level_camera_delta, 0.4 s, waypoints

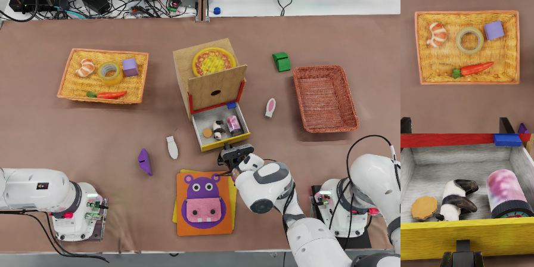R 112 990 306, -21 64 74, 96 0 27, 23. L -481 512 605, -1 100 2, 100 1 -10, 84. Camera 1034, -1 94 35, 100 1 0

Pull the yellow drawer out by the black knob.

R498499500500499501521
